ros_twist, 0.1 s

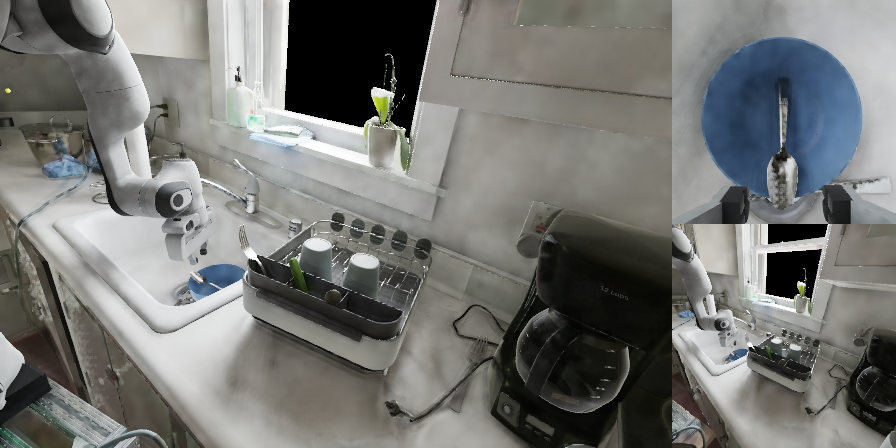R 518 45 -47, 3 -13 -99, -97 -26 0, 42. Camera -109 -597 496, 85 31 -43, 39 -91 12

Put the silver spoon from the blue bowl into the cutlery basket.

twist: {linear: {x: 0.008, y: 0.014, z: -0.147}, angular: {x: 0.00, y: 0.00, z: 0.00}}
gripper: {position: 0.043}
